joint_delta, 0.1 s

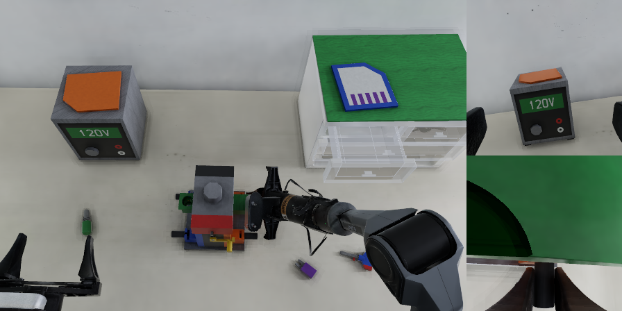R joints 26 117 -51 -49 -25 -20, 374 -38 32, 45 57 -68, 84 -2 54, 14. L joints 0 2 -1 7 1 1, 187 297 262, 100 1 6, 1 -99 -12, 99. Camera 4 4 865, 51 0 -86, 1 -100 0

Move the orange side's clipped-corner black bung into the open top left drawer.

R487498505480490506486
